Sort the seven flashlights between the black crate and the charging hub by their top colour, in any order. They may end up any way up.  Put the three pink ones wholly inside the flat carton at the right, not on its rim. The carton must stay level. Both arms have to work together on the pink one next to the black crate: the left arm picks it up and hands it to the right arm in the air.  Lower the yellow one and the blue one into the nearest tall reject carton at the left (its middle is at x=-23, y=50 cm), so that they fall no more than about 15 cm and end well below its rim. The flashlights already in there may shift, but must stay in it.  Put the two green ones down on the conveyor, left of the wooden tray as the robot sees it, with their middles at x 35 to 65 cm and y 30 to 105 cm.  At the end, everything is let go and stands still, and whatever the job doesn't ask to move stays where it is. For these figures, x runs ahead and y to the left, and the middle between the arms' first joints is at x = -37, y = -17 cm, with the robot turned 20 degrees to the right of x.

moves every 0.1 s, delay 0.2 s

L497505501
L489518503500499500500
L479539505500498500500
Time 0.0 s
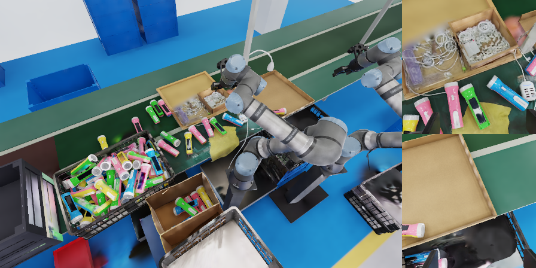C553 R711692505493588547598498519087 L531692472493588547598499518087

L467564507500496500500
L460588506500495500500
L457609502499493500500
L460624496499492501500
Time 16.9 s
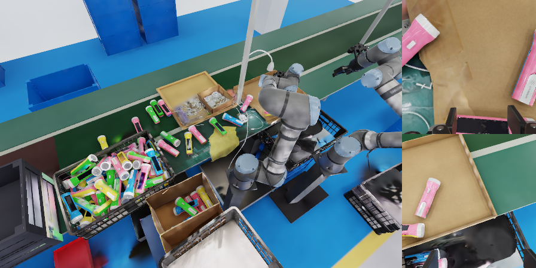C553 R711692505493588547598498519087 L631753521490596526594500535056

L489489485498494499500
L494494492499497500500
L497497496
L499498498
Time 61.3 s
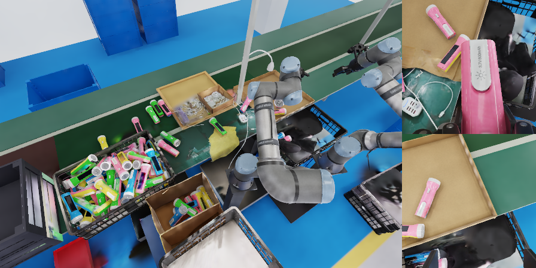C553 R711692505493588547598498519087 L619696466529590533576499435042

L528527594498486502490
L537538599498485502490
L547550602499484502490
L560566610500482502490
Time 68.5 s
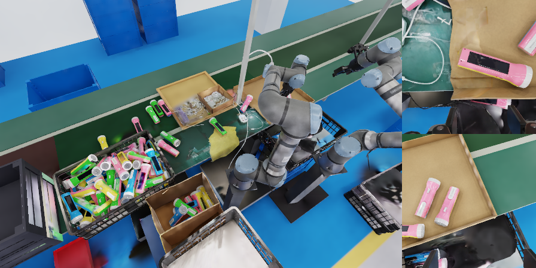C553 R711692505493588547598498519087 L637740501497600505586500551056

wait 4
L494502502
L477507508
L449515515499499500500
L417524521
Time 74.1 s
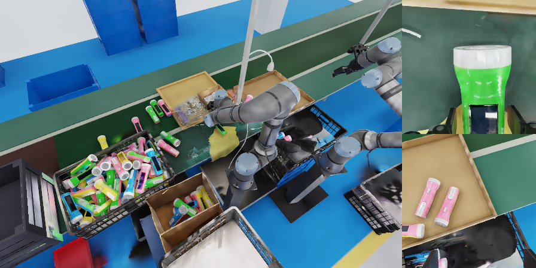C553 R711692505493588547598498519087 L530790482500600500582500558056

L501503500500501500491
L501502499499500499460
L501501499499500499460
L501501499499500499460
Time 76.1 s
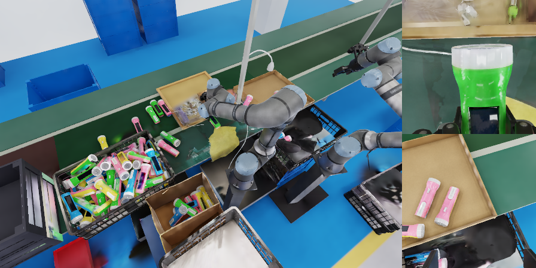C553 R711692505493588547598498519087 L518769483500600500586500550042

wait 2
L495500503
L480497509
L456494518
L427492527
L397491532
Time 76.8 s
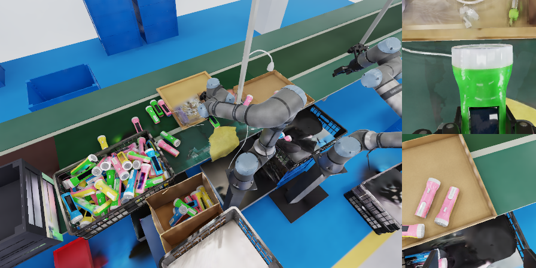C553 R711692505493588547598498519087 L513767485499600500586501550042

L369493534
L391496526
L374500521
L360505514
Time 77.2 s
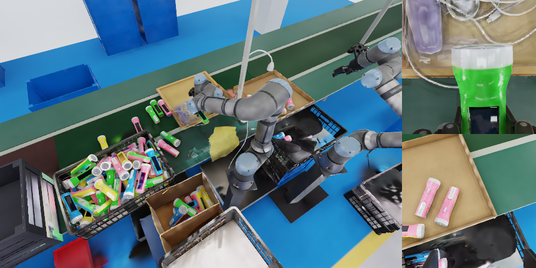C553 R711692505493588547598498519087 L487765493499600500586501550042

L386506509
L370511501
L361517492
L389516491
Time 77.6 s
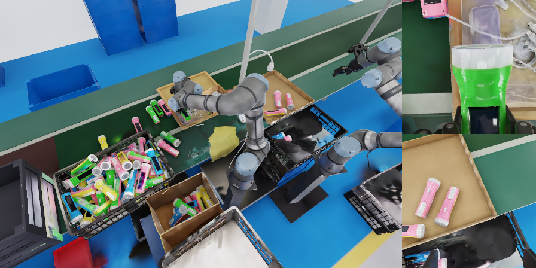C553 R711692505493588547598498519087 L461766496499600500586501550042

L381521482
L383525475
L384527470
L396527468
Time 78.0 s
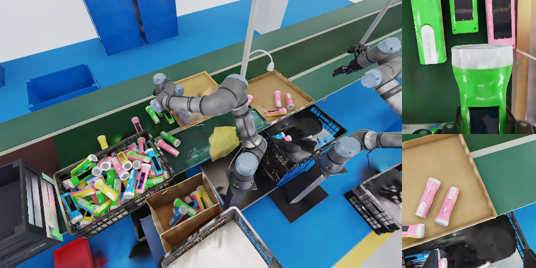C553 R711692505493588547598498519087 L431770493499600500586501550042

L420523473
L447517480
L469511488
L484507493
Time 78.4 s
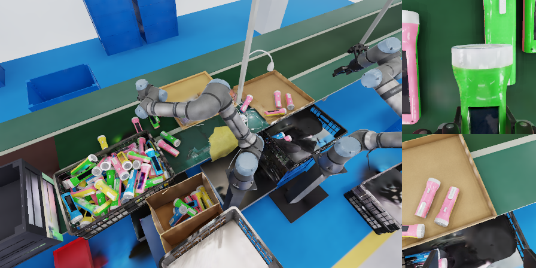C553 R711692505493588547598498519087 L408775486499600500586501550042

L493505497
L497503498
L499503499
L500502499
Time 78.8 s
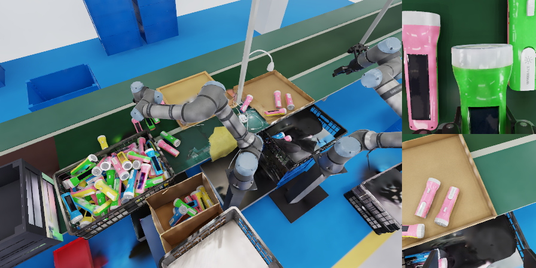C553 R711692505493588547598498519087 L404776485499600500586501550042

hold
hold
hold
hold
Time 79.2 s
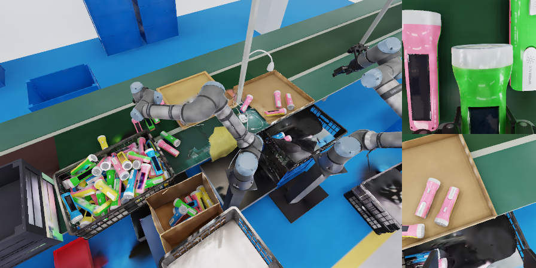C553 R711692505493588547598498519087 L404777484500600500586500550042

hold
L500505500
L500509500
L500514500
L500517501
L500519501
L500519501
L500520500
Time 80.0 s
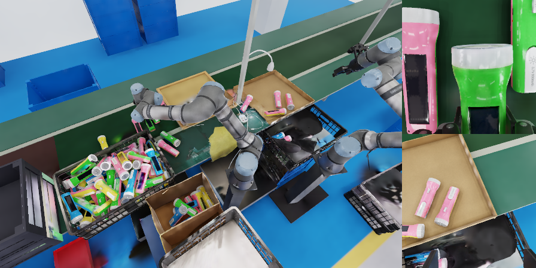C553 R711692505493588547598498519087 L404780484500600500586500550042

L500520500
L500520500
L500520500
L500520500
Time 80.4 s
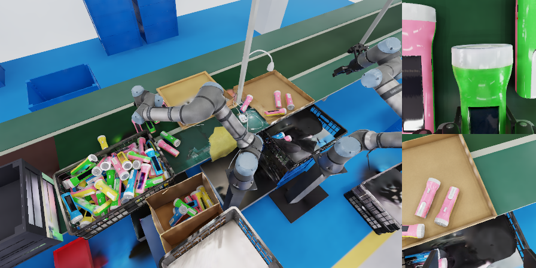C553 R711692505493588547598498519087 L404785484500600500586500550042

L500520500
L500518501
L500516501
L500512501500500500514
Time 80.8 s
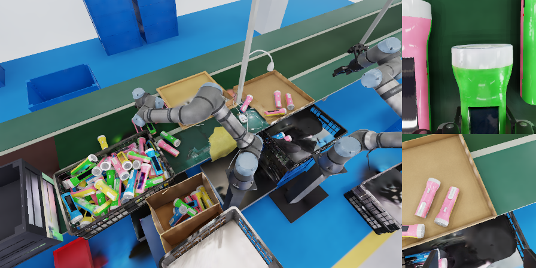C553 R711692505493588547598498519087 L404789484500600500586500550042

L500508500500500500514
L500505500500500500514
L500503500500500500514
L501484500500500500513
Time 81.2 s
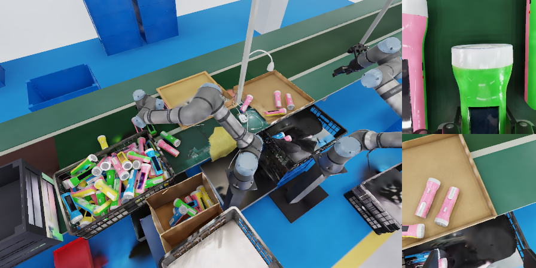C553 R711692505493588547598498519087 L404792484500600500586500550043

L502467499
L514452491500494500500
L524439483500488500500
L538440473500482500500
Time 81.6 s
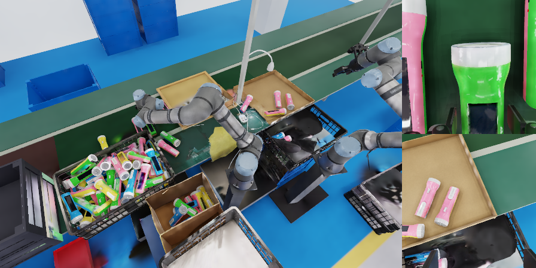C553 R711692505493588547598498519087 L404789484500600500586500550056

L550443466500477500500
L553449463500476500500
L554453463500475500500
L541466472500481500500
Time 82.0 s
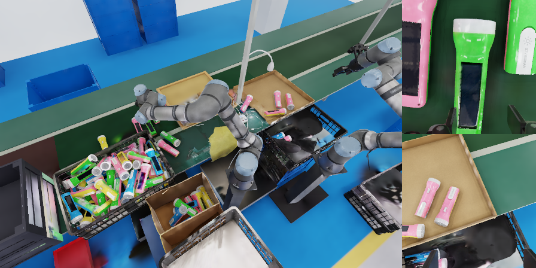C553 R711692505493588547598498519087 L415773477500600500576500565056

L528477481500487500500
L516487489500493500500
L508493494500497501500
L503496498
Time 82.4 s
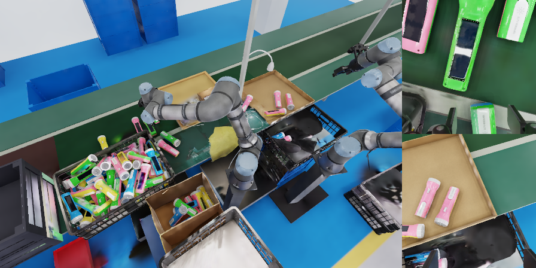C553 R711692505493588547598498519087 L423767471501600500567500574056

hold
L497500502
L496502502
L497502502
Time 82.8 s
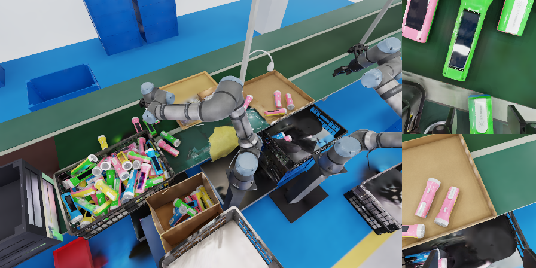C553 R711692505493588547598498519087 L425765470500600500566500576056

L497502502
L498503502
L499502501
hold
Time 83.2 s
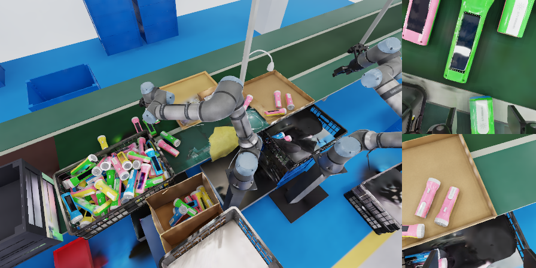C553 R711692505493588547598498519087 L424766471499600500567501575056

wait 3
L507502495
L522508483500499499500
L542516469500498500500
L560523457
